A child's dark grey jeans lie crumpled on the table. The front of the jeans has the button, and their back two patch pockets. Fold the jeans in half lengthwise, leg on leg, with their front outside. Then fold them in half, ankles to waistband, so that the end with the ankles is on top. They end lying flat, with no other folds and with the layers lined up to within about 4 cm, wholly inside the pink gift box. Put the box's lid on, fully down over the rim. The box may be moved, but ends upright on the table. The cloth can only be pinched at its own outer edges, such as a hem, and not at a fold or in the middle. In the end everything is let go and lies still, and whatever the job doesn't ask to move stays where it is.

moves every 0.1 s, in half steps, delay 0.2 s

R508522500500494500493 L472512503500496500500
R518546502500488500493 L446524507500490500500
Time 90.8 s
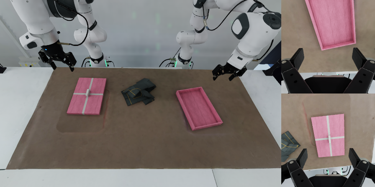C554 R409632375499600498401499511087e404588492 L616649381499600508400498501088e610588495

R526566503500484500494 L420534508498486498500
R526560505500484500500 L426532509498488498500
R526562509500484500493 L422532512496486500493
R526560511498482500493 L424532516496484500493
R528566513498480500493 L418534518496482500493
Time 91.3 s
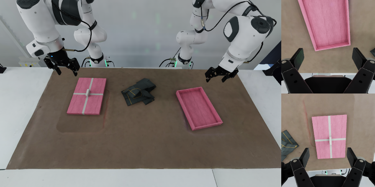C554 R411641374499600500400499506080e405588492 L607654381499600508400499497088e609588495

R524552514498482500500 L432524521496486500500
R524554518498482500493 L428524523496486500500
R526554519498480500493 L424524522496484500500
R528562519498480500494 L415528524494482500500
R524548518498482500500 L432522523494484500500
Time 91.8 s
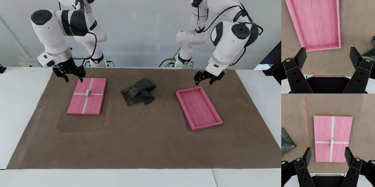C554 R415651374499600500400499497073e405588492 L595660381500600508400500490081e607588495

R524550518498482500494 L429524525496484502492
R524554516496480498493 L427526525496484502492
R526562517496480498494 L417528524496482502492
R522550516498484498500 L430522523496486502500
R526552519498482498493 L426526523496484502500
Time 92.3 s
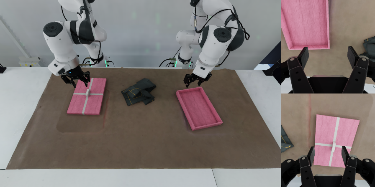C554 R420664374499600501401499486060e406588492 L580666383500600507402501481073e605588495

R528554515498482498493 L424528518496484502500
R532562513498480498493 L416534518496482502500
R526552511498484498500 L430528515496484502500
R528556509498482498493 L426532513498484502493
R528560507498482498494 L424534510498484502492
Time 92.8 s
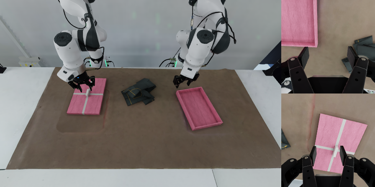C554 R424674376499600501402499478053e406588492 L568670386500600505403501474073e603588496

R532568505498480498494 L414538510498482500493
R526556505500482498500 L428532507498486500500
R524552504500484498495 L426534507498486500500
R522548502500484498495 L426534505498484500500
R524548502498484498495 L420536504496482498500
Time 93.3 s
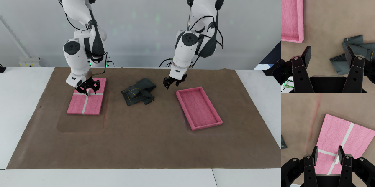C554 R429686377499600501405500468046e407588490 L552677388499600505406501465065e601589493

R522538502498488498500 L434528503496486498500
R516524502498492498500 L430530501496486496492
R510510502500494498500 L428530499496486496492
R506502500 L420532496494484496492
R506500500 L434526493496488496500
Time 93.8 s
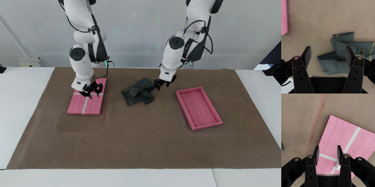C554 R431693377499600501407500463041e408589488 L539683391498600505410500457062e598590490

R506498500 L430528493496488496500
R506500500 L426530493496486496500
L416532492494484496500
L430526493494486496500
L426528493494486496493
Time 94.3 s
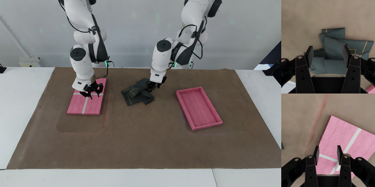C554 R432693377500600500408500461041e408589488 L526689393498600504413500450057e594593485

L424530492494486496493
L414532492494484496493
L428526491496488498500
L424530490496488498500
L422530490496486498500
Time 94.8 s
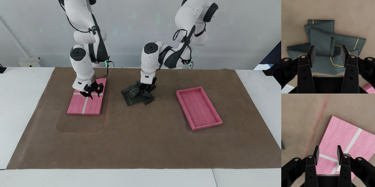C554 R432693377500600501408500461041e408589488 L512695395499600503418501443051e589597480

L416532490494484496500
L426526491494486496500
L430526491494488498492
L442522489494490498492
L450518487494490498492
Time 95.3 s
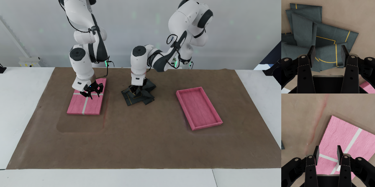C554 R432693377500600501408501461041e408589488 L499701396499600503422501437051e583602474

L458514487494490498500
L462510485494492498500
L468508485494494496500
L474506485494494496500
L476506488494494496500
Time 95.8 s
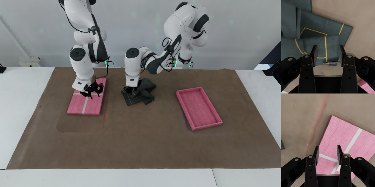C554 R432693377500600501408501461041e408589488 L491704397498600503425501434043e579606471

L478506488494494496500
L480506488494494496500
L484504488494494496500
L490502486494496496500
L496500486494496496500
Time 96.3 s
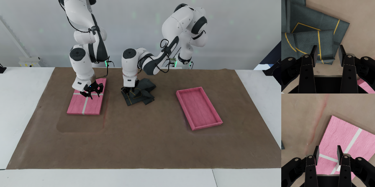C554 R432693377500600501408501461041e408589488 L487706397498600503426500432043e577608470

L498500486494498496500
L498498486494498496500
L498498486494498496500
L498498490496498496500
L498500494
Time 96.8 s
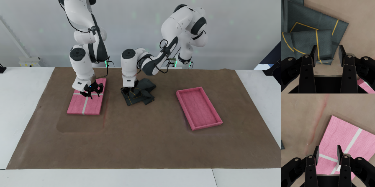C554 R432693377500600501408501461041e408589488 L486706396498600502427500432043e576609469

hold
hold
hold
hold
hold
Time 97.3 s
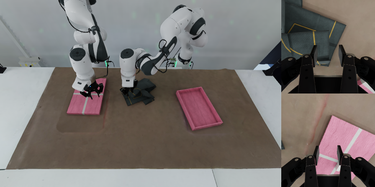C554 R432693377500600501408501461041e408589488 L486706395500600500428500431043e575609469

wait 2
L500528502
L500558502
L500578502
L498588502
L498578502
